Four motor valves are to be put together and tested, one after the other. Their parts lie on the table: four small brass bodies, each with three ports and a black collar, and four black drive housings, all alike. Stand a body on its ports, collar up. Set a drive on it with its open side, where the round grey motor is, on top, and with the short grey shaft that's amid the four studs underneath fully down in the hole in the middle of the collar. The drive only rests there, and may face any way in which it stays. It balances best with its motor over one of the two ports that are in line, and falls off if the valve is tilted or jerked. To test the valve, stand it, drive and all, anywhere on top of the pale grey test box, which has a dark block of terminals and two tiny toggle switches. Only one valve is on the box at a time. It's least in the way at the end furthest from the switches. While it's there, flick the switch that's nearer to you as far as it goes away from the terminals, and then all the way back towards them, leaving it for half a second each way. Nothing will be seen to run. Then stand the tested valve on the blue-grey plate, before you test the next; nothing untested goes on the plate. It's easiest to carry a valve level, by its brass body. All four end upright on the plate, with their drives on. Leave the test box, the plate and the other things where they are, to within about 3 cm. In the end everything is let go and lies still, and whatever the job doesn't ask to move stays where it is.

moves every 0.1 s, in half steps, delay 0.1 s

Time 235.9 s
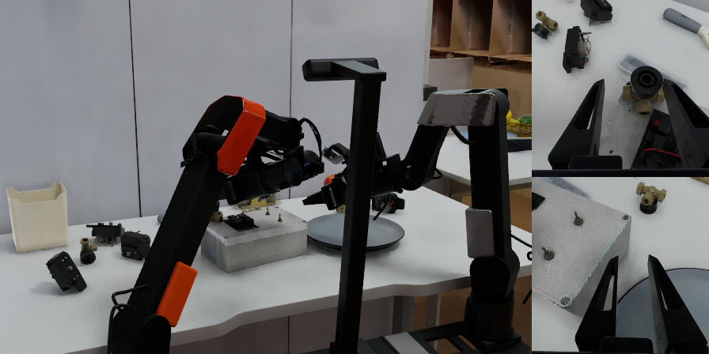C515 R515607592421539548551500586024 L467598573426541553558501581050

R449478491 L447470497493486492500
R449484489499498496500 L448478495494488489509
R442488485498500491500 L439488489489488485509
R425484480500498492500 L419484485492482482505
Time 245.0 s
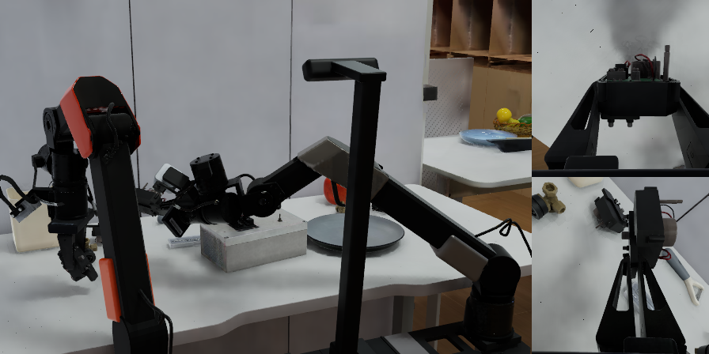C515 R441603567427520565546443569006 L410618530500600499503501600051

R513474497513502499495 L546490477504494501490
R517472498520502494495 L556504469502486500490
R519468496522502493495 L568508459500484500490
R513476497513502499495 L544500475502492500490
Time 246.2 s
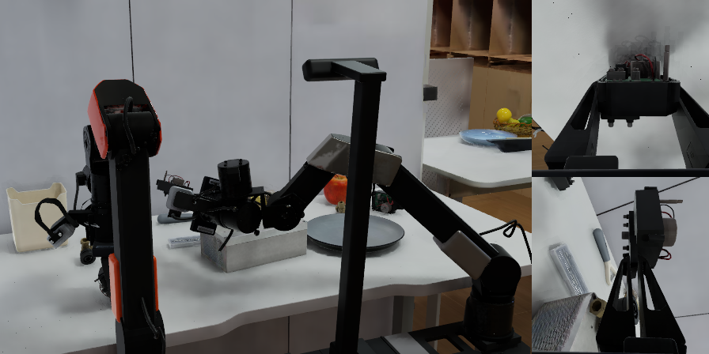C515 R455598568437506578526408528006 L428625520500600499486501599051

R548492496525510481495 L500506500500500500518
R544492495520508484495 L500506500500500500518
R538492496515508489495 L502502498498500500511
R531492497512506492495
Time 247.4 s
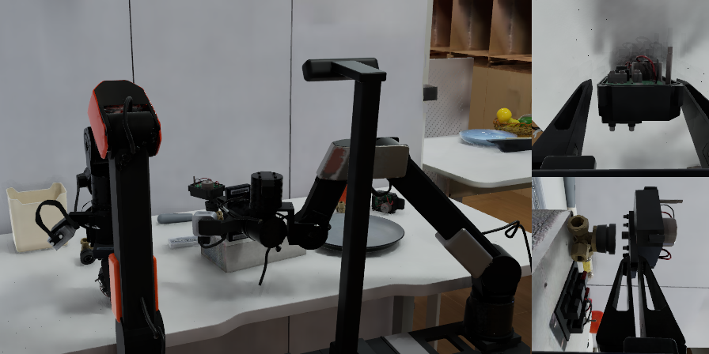C515 R472600568449498586498400497006 L428626519501600499486501599068

R503488497
R503486497
R502488498
R502488498
R500490498
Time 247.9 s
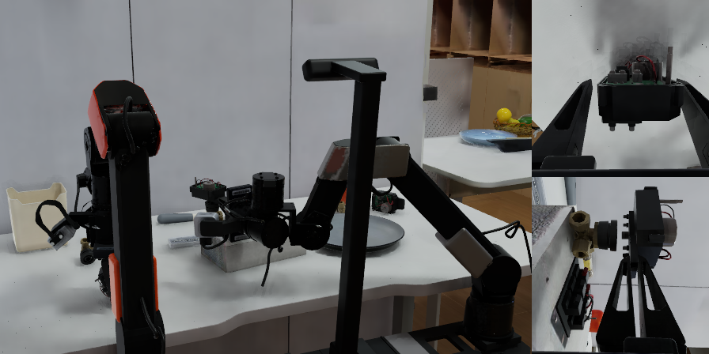C515 R472600568449498586498400497006 L428626519501600499486501599068

R500494498
hold
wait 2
R502504500500496502495 L498476500
R504508499499492504495 L498450502
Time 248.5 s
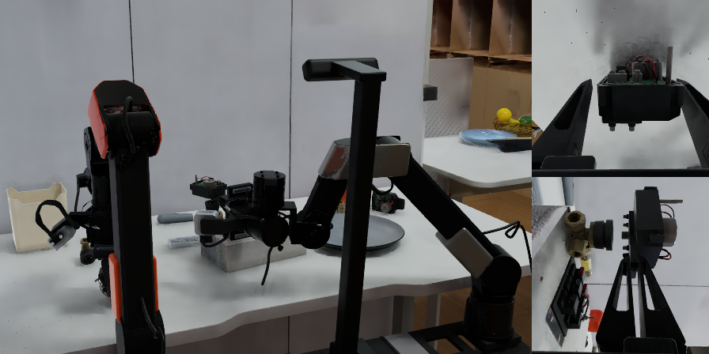C515 R473599568449498586499400497006 L428626519501600499486501599068

R504510499 L495430505
R504508501 L495422503
L496422501
L486440515509510506489
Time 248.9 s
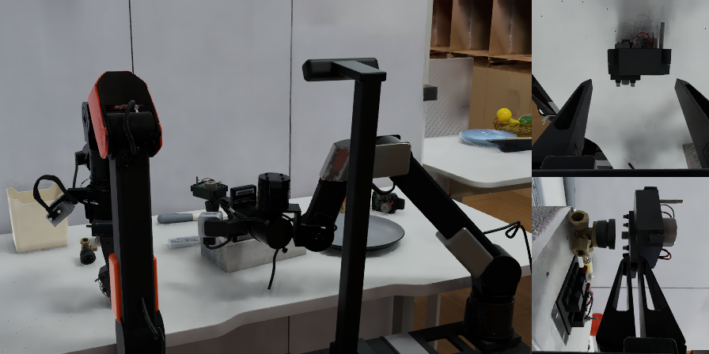C515 R473600567446497584500400497006 L428615519502600497487503599068

L477460532514520509489
L472492543520524512483
L469516549522526513489
L471530547520528512494
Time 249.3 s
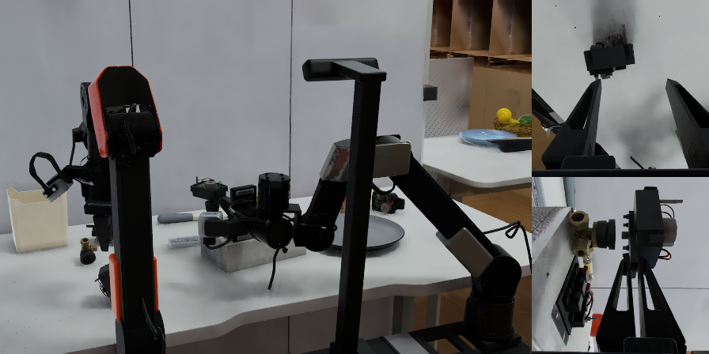C515 R473600567446497584500400497006 L425607526496600508502492600051

L472534543519528514500
L473534539519528516500
L476534536519526516500
L476528536519526516500
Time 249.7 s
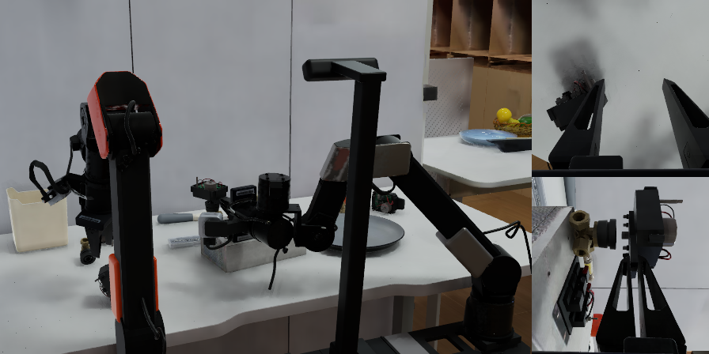C515 R473600567446497584500400497006 L420613534490597521522482596048

L476524534519526518500
L477518532519526518500
L480516528519526518500
L480510526518524520500
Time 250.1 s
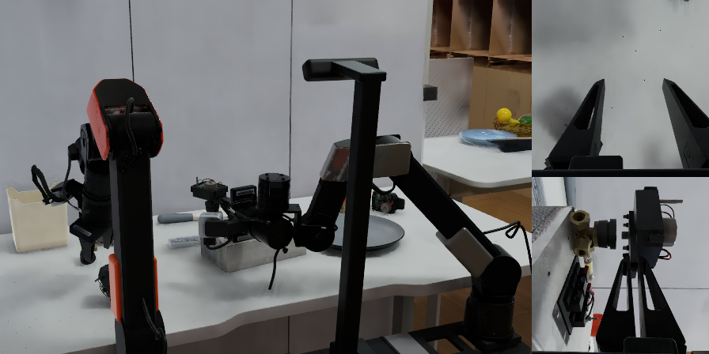C515 R473600567446497584500400497006 L415618543483591537546474585048

L480504524518524522500
L480498524520524523500
L481494522519522525500
L481490520519520527500
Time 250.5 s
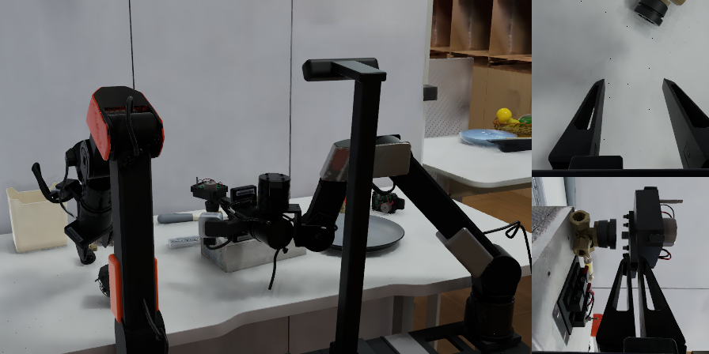C515 R473600567446497584500400497006 L412619548477583552565473571048

L483486521519522527500
L484490519517520526500
L482496519517518526500
L486506517514518528500
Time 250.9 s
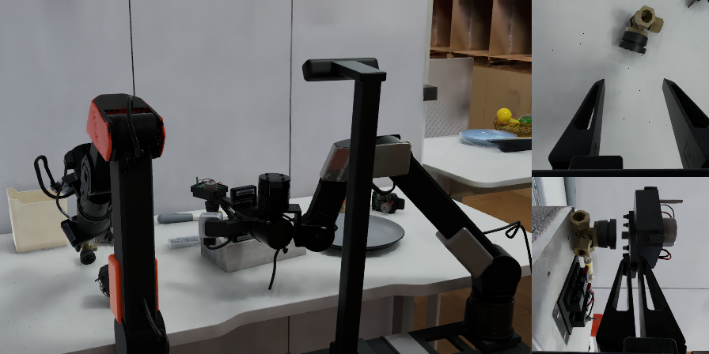C515 R473600567446497584500400497006 L409617553472570565580479557048

L489516514513518527500
L496526509509514524500
L497528503506510518500
L500528500505508513500
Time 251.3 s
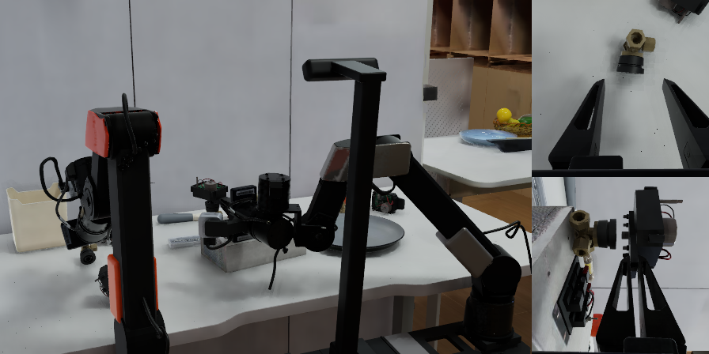C515 R473600567446497584500400497006 L407617557468559574588489546048

L500524498504506511500
L505524495502504511500
L505522495502504509500
L507520495502506509500
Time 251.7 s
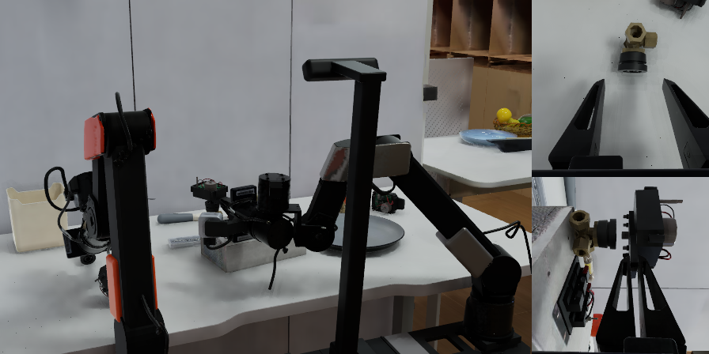C515 R473600567446497584500400497006 L407621557466552579591496542048

L503514497499504504500
L503510497
hold
hold
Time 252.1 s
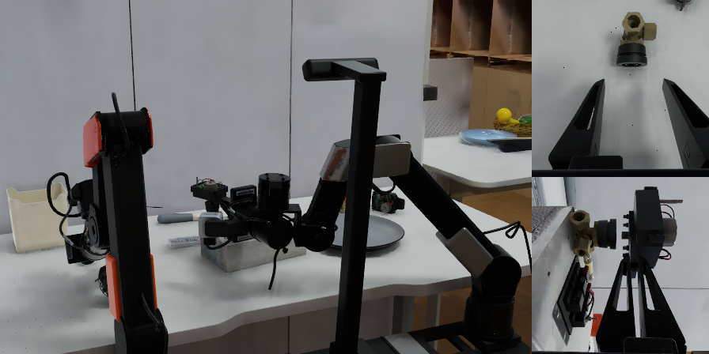C515 R473600567446497584500400497006 L408623556466551579592498540048

hold
R498504500 L492510517
R497506497 L485518530
R497508497 L485524533500502500500
R497508497 L491520523
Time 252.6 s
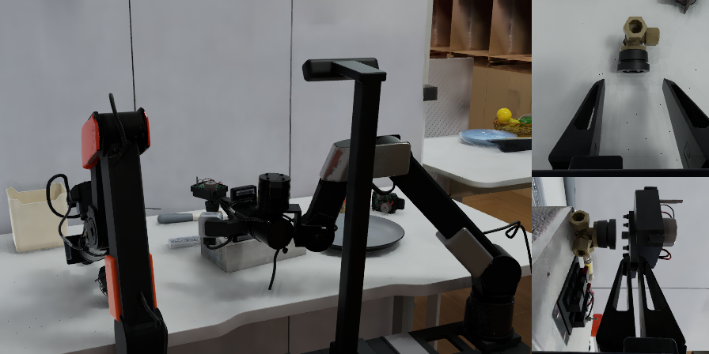C515 R473600567446497584501400497006 L407624558466551579592498540048

R497510497 L492518517
R498508498 L492514519
R498508498 L492512519
R498508498 L494510517
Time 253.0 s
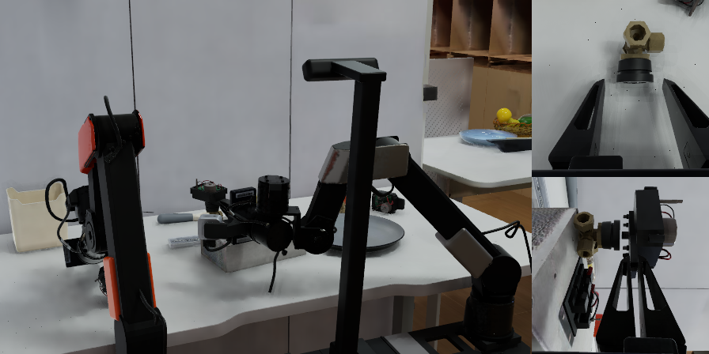C515 R473601567446497584501400497006 L405628562467551579592498539048

R498508498 L495508513
R498510498 L496504507500502500489
R498512498 L499500504500500500489
R498514498 L498498502502500500494
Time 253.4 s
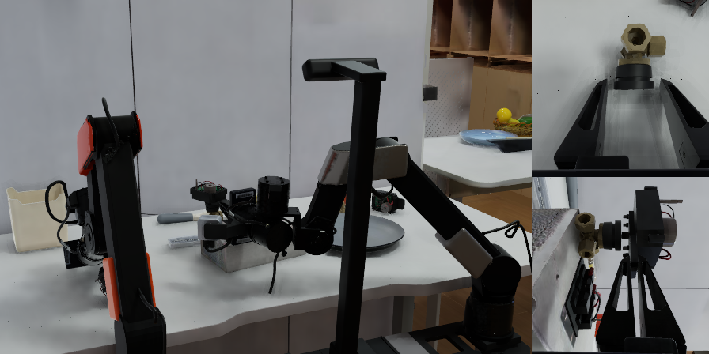C515 R473601567446497584501400497006 L404629564468551580592498538040

R500514500 L498496502
R500514500 L498498500500500500479
R500514498 L498500500500500500479
R498510498 L500500500500500500486
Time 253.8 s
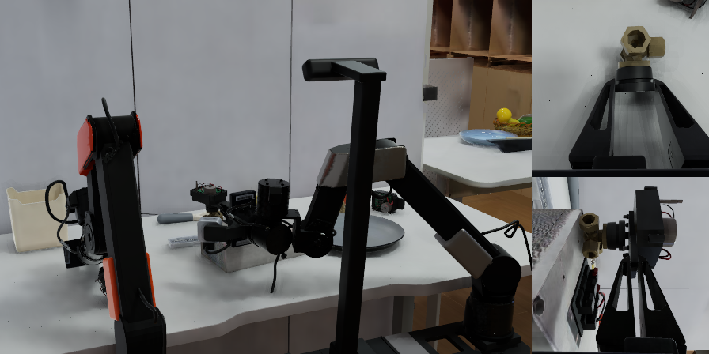C515 R473602567446497584501400497006 L404629565468551580592498538031

R498508498 L500500500500500500486
R498506498 L500500500500500500486
R498506498
R498506500
R500504500
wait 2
R500502500500502498509 L494484507495500503490
L491470514488502508490
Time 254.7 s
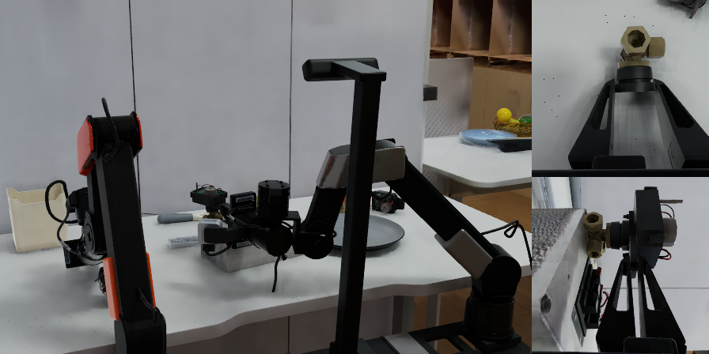C515 R473603567446497584501400497006 L404629565468552579592498538031

R500502500 L484464525481504514490
R500504500 L481464533477506522490
L484466537476510524490
R500506500 L486472536475512523490
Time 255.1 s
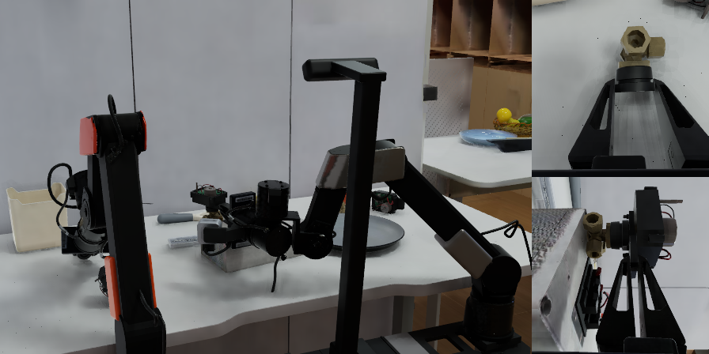C515 R473603567446497584501400497006 L402627567466561571593511535031

R500506500500500498517 L489478530473512521490
R500504500500500498518 L490482528471512520490
R500504500500500498511 L493484525471514520490
L493486523471514520490
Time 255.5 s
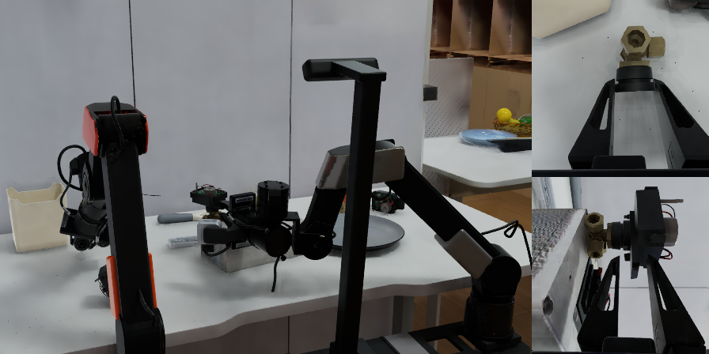C515 R473603567446497584501400497022 L399624572462571559592533520031

R513502478 L496488518471514518490
R526500456 L499488516470514518490
R531498451492498509500 L499486512470516518490
R533492462484496519500 L501486513471518518490
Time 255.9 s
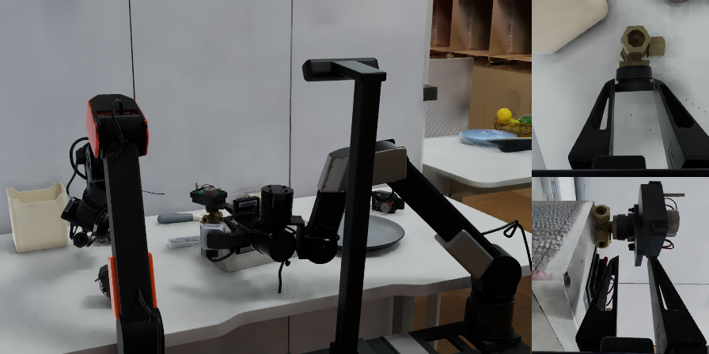C515 R476604563447498585501400498023 L398623573458578546588547502031

R527488487478498524500 L500488508472516516490
R522490505476498526500 L503490507470516516490
R517492514474498525494 L501490504470518516490
R517492518474500525494 L503490503470520516490
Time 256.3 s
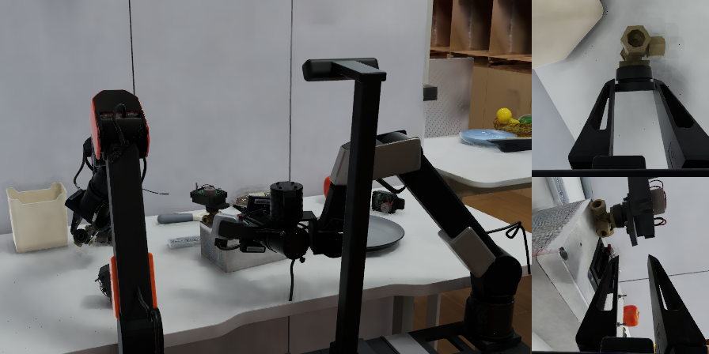C515 R480603560445501584519403514022 L398621574454582534581554480031

R519492518474502525500 L504492501470518516490
R519494516474502525500 L504492501470518516490
R521496517474502525500 L504492501468520514490
R521496517472502525500 L504494499468520514490
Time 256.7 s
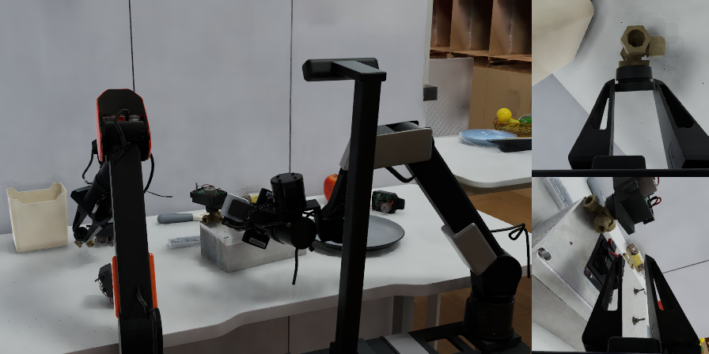C515 R483602563445507583538413532018 L399620572449583521571555457031

R523496517472504525500 L504494499470520514490
R525496518473504523500 L506496499470520514490
R527498518475504523500 L506496499468520514490
R527500518474506525500 L504496499469520512490
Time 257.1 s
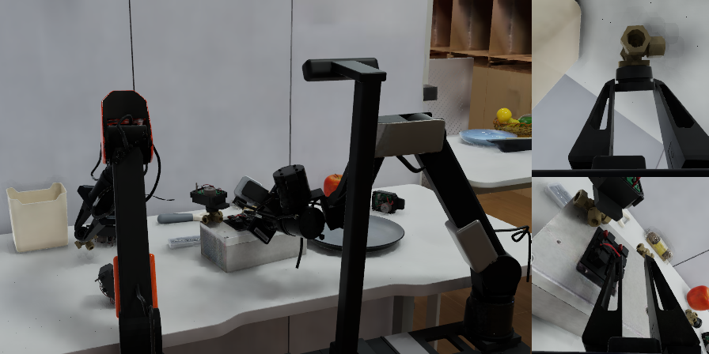C515 R487602565445514582554430547018 L399619571444582511559549436031

R529502517472508525500 L504498499469520512490
R530502515473508523500 L504498499469520512490
R532500515473508523500 L506500499469522512490
R532500515473508523500 L506500499469522512490
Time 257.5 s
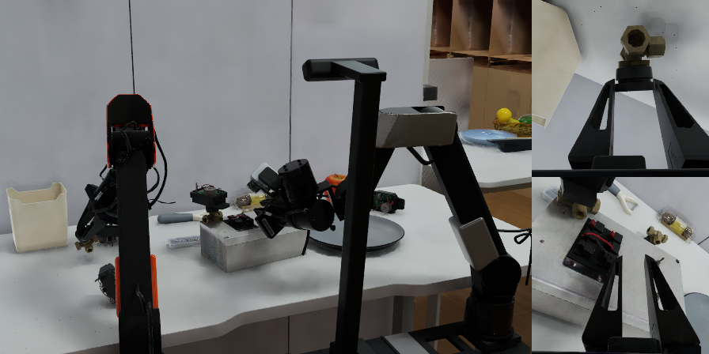C515 R492603568446520582567452556018 L400619570439579501545536418031

R533502515473510523500 L505500497467520511490
R533502515473512523500 L504500499467520511490
R534504513473512523500 L506502501469522512490
R534504512473512523500 L506504501467522511490
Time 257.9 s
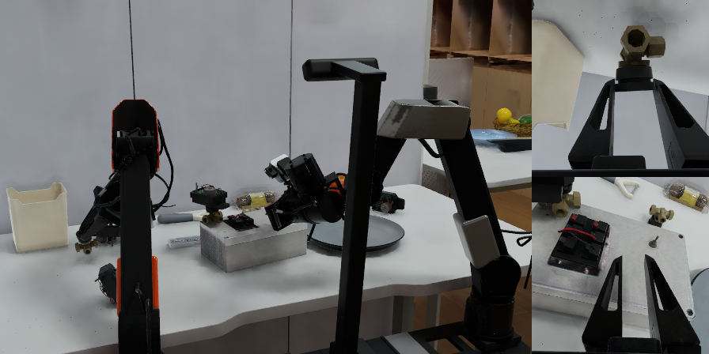C515 R498604571448527581578477558018 L401618569433574493530519407031

R534504512475512519500 L506508499469518510490
R530504511480512516500 L506510501476516509490
R525504507485510513500 L506512501480514508490
R516502503492504507500 L504506501489508506490
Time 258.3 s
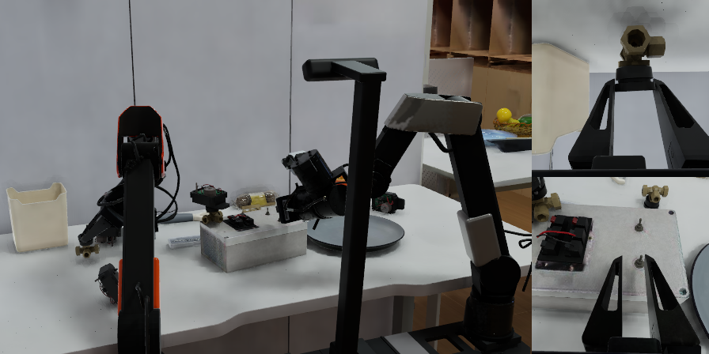C515 R503605572451533580585497553018 L401620569428568488518502402031

R508500502 L502508500493504503490
R504500501 L500510500493504503490
L500512500493504503490
L502514500495504503490
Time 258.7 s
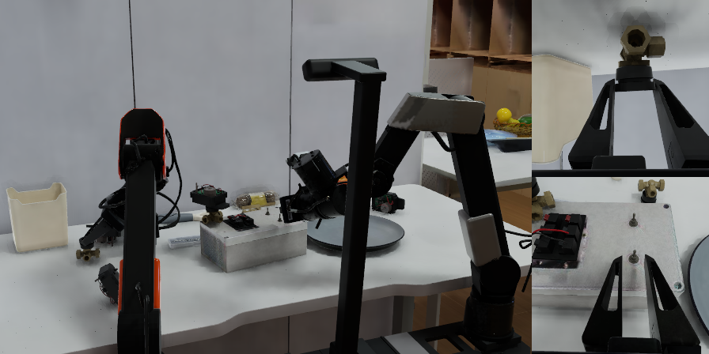C515 R505606573451534580585499552018 L402622568427567487515497401031

L502508500
L502504500
L500504500500500500508
L500504500
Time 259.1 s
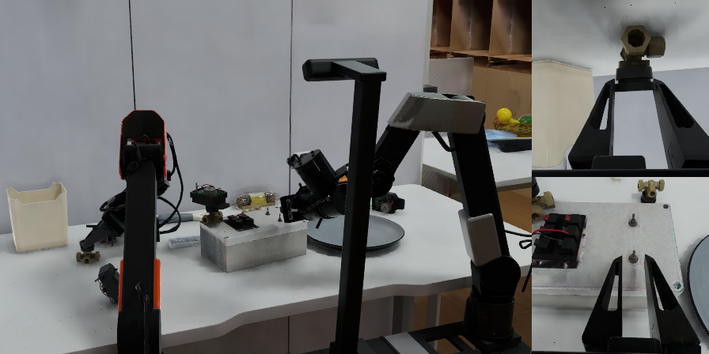C515 R505605573451534580585499552018 L402623568425565487514495401031

L500504500500500500516
L500504500500500500516
L500504500498500500510
hold
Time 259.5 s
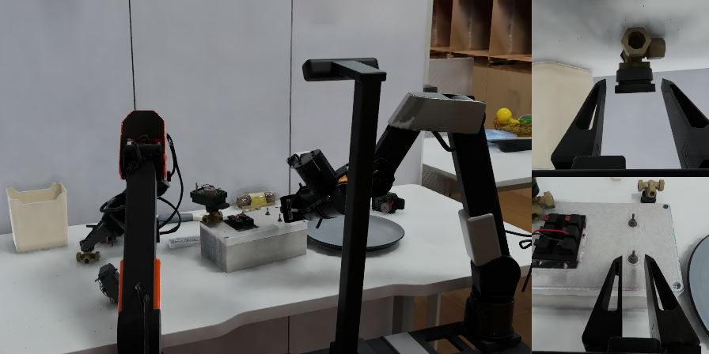C515 R505605573451534580585499552018 L402624568425565487514495401046

hold
hold
hold
hold
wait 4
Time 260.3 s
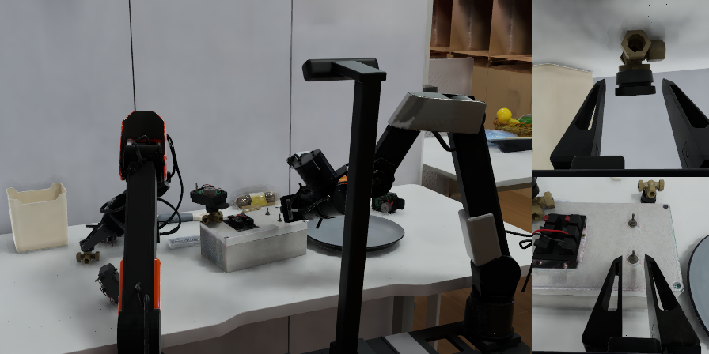C515 R505605573451534580585500552018 L402624569425565486514495401046

R494508511 L520482502
R488518520498502500500 L540466507
R486526528 L538466506508496491500
R486532528 L525480499514488481500
R487522522497504505500 L501486488518480475500
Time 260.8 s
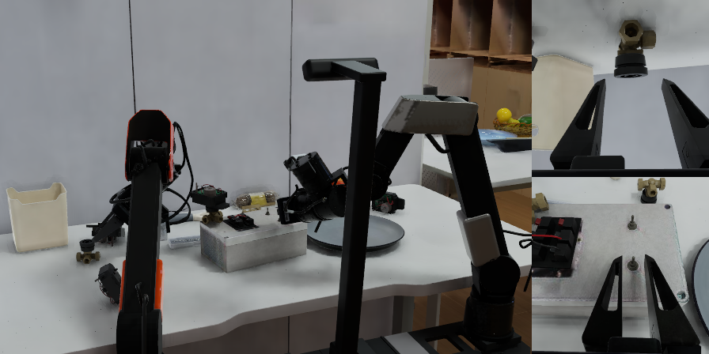C515 R503608576451535580586501552018 L408619569429569486516496401046

R492516517494508511500 L487488485520478474500
R500510510494506511500 L483486484524478473500
R507502508494506511500 L485484486524478473500
R514500509494504507500 L485484486524478473500
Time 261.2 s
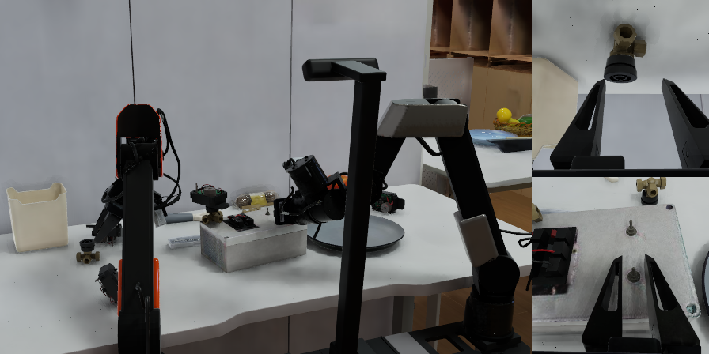C515 R502610579452534581587509548018 L408619567447584487529504405046

R518502510497502503500 L484486488522478472500
R516500510 L486488491522476474500
R513502507 L487490493520476474500
R509502506 L489492496520478472500
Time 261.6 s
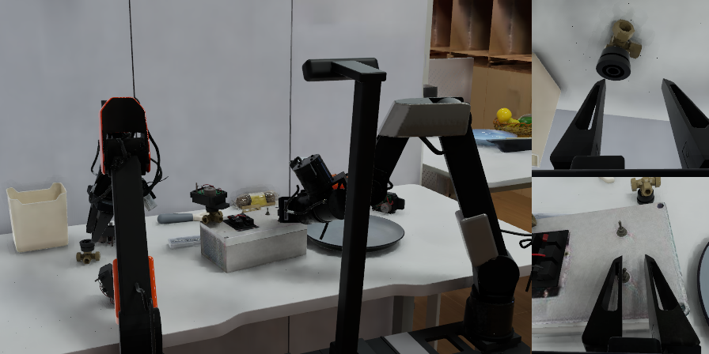C515 R504610580451534580587514548018 L407618565466594493545510411046

R509502506 L487492495521478470500
R498504498509498486500 L484492497519480471500
R489504494513494476500 L484492499518482475500
R486506491511494478500 L488494499512486484500
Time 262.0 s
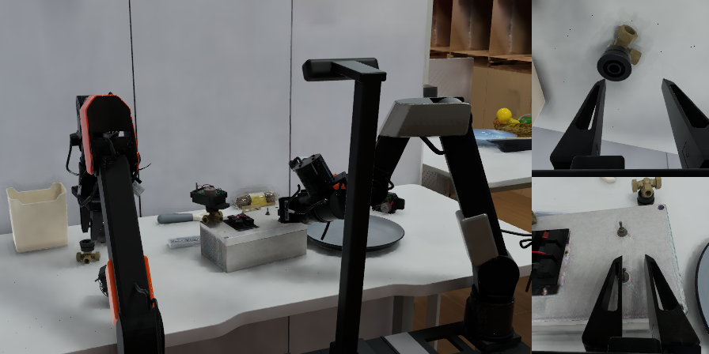C515 R504610580450534580587511549018 L406618565486599502557509418046

R489506494504496489500 L490492498512484480500
R495502495 L491492502516482473500
L484490501517478471500
L480488500517478471500
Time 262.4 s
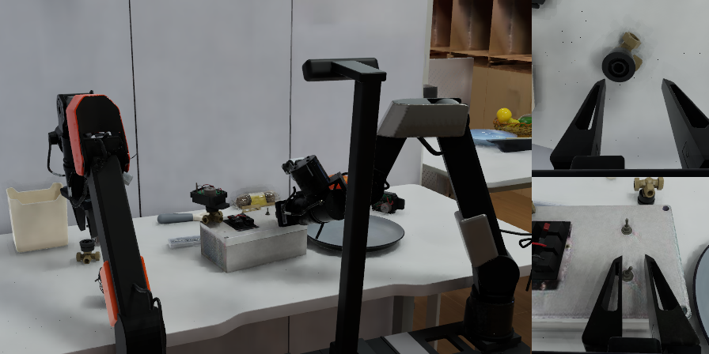C515 R503610580452535580586501551018 L405616566504599513567507426046

L486494499510486482500
L484496499509488486500
L489494502510488482500
L485492501510486482500
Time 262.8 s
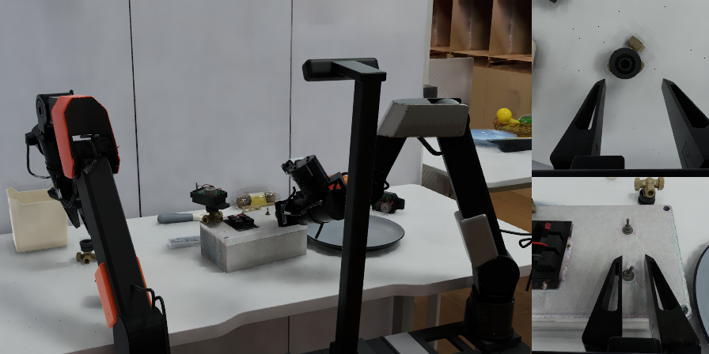C515 R503610579452535580586501551018 L404614566516596521574503433046

L488498499506490489500
L492500498
hold
hold
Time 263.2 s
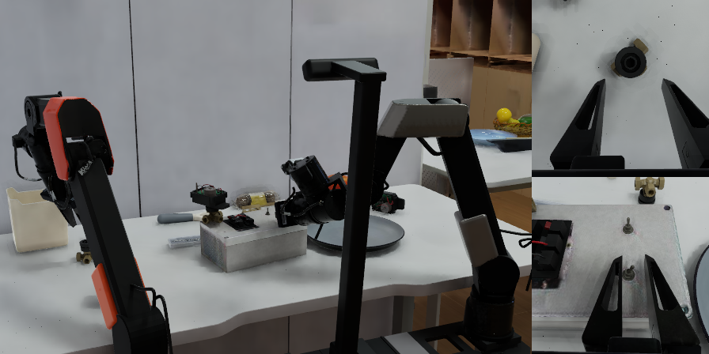C515 R502611579452535580586500551018 L402614566522594527578499437046

hold
R493500496506496489500
R487500493513490478500
R482500490509492486500
R482500488503498495500
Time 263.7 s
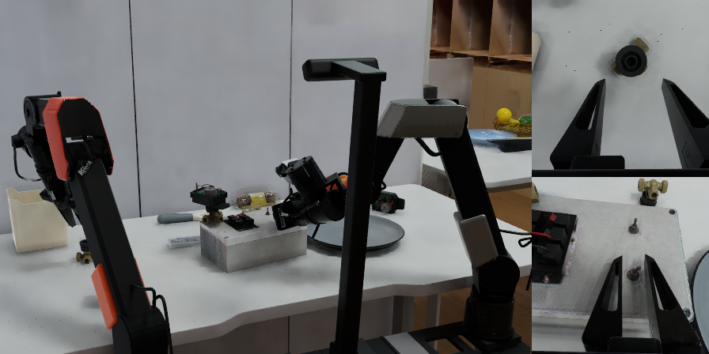C515 R501611579452535581584491554018 L402614566522594527578499437046

R484500490
R486502491
R491500494
R493502494
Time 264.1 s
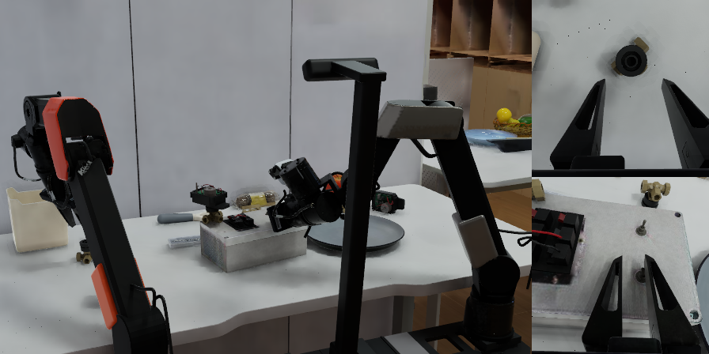C515 R499611578454535582584486553018 L402614566522594527578499437046

R498502498496500507500
R502500500493502513500
R507500504490502516500
R511498506490502516500
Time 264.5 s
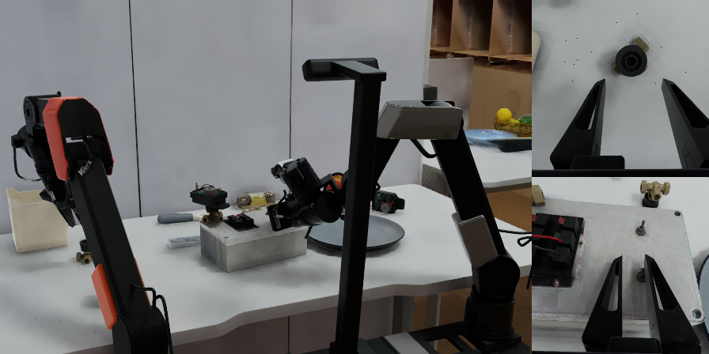C515 R499610578454534582585490552018 L402614566522594527578499437046

R513500507491504512500
R509498506496504507500
R503496505
R502498502
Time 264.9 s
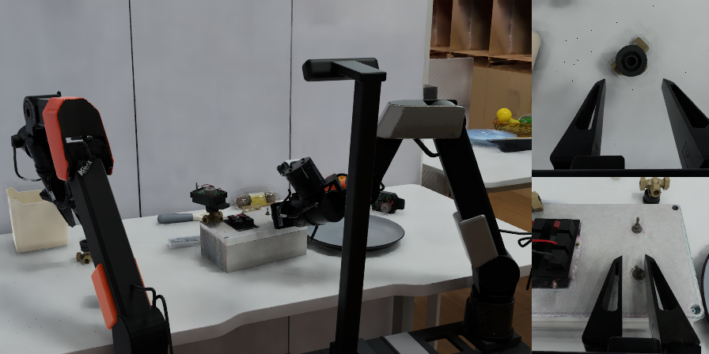C515 R501611578452534581586500551018 L402614566522594527578499437046

hold
hold
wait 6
R511484486
R523468470
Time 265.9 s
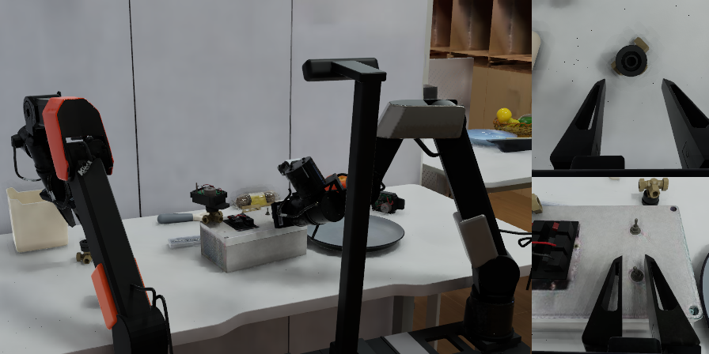C515 R501610579452534581586500551018 L402614566522594527578499438046

R502444464497494495510
R475430466495486493510
R443418478491480496524
R428420484489476494519
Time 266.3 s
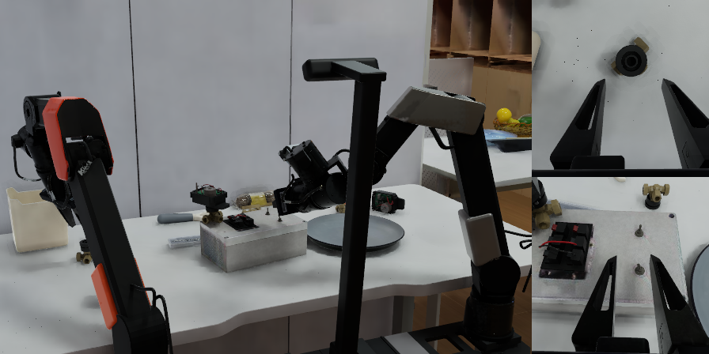C515 R500601573450539577583498555030 L402614566522594527578499438046

R423440485490474492529
R426462484490474492520
R446484486491480492511
R452518494493484494500
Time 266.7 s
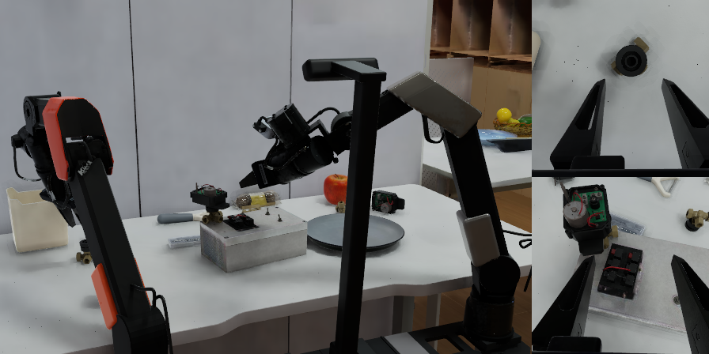C515 R488591569439546565573499569061 L402614566522594527578499438046

R454540496493484494500
R458550497493484492500
R470546506495490495500
R479532514
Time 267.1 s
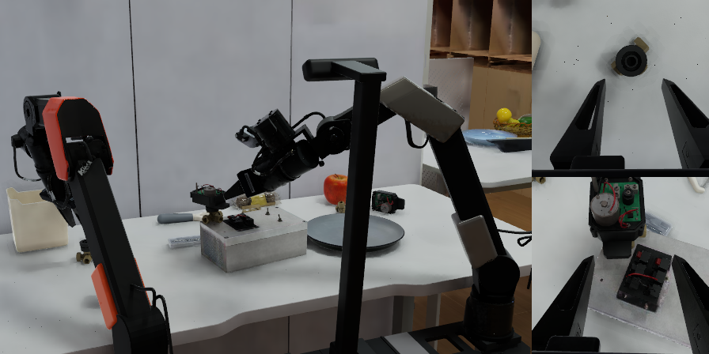C515 R480596568435552554564500577063 L402614566522594527578499438046

R486530515
R490530510
R490528506
R490522506501498496500
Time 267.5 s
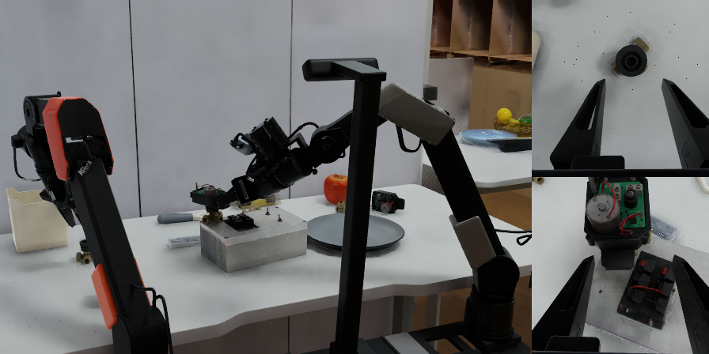C515 R476601570433552553563501578063 L402614566522594527578499438046

R492518507
R492518507
R492518507
R493520505498498498500
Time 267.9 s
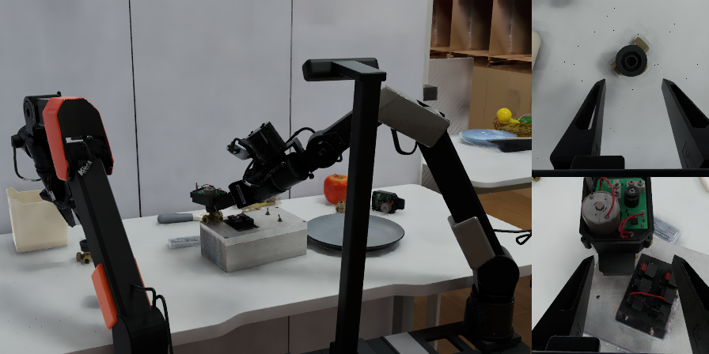C515 R475603571433552553562500578063 L402614566522594527578499438046

R497514503
R500508502
R498504500
R498504500
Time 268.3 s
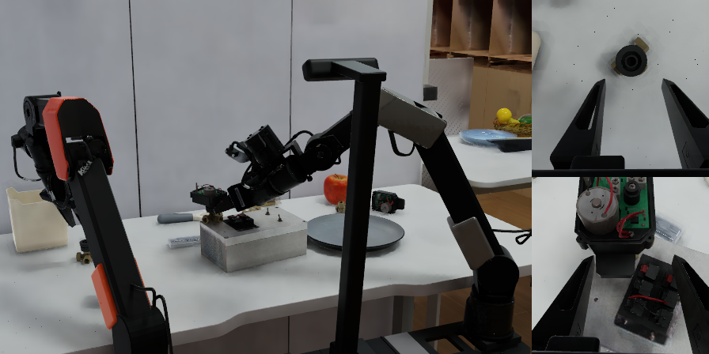C515 R474605572433553552562500579063 L402614566522594527578499438046

R498504500
R500506498
R500504500
hold
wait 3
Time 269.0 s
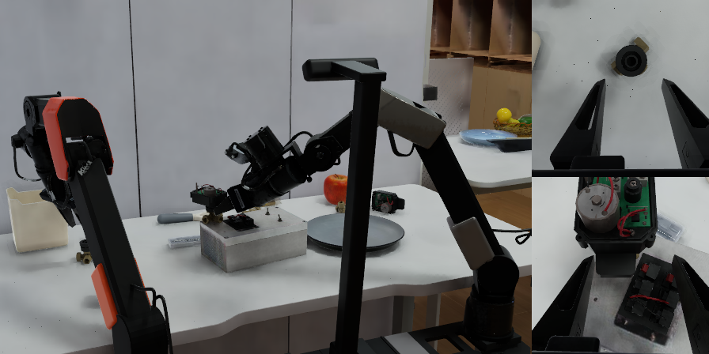C515 R474605572433553552562500579063 L402614566522594527578499438046

hold
R490508506 L505520507
R483514513 L509536514
R480516516 L514540513
R480512516 L516534512
R481510514 L512526509
